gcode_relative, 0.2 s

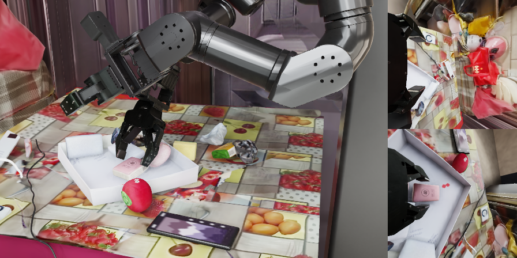R 384 120 37, 17 50 -85, 95 -31 0, 66. L 462 227 197, 81 -13 -58, -16 -99 -1, 107. Camera -21 1116 510, 23 -91 -35, -97 -25 1

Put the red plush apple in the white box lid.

T1 G91 G1 X-4.8 Y-13.2 Z30.8 A-0.1 B0.2 C-0.2 S66.8
T2 G91 G1 X-19.1 Y6.8 Z0.7 A0.4 B1.8 C-0.5 S93.6
